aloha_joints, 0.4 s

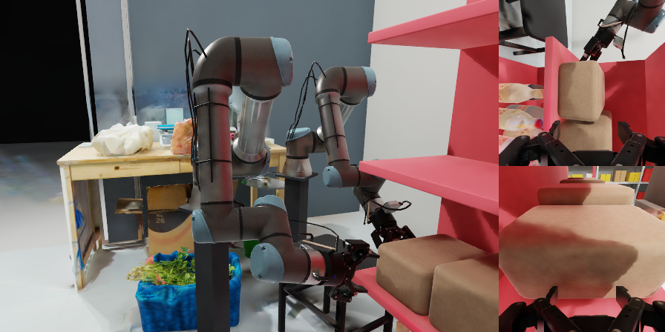R joints 225 -41 100 -22 81 -6, -603 40 52, -67 46 -59, 56 83 0, 87. L joints 226 -45 116 -120 -22 -40, -584 356 136, -48 -83 -29, -16 -24 96, 87. Camera -785 1114 557, 59 -78 -21, -79 -61 0
[3.937, -0.793, 2.018, -2.103, -0.387, -0.701, 0.99, 3.929, -0.718, 1.737, -0.379, 1.417, -0.110, 1.00]

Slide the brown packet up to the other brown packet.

[3.929, -0.798, 2.015, -2.086, -0.391, -0.715, 1.00, 3.927, -0.711, 1.747, -0.394, 1.416, -0.111, 1.00]
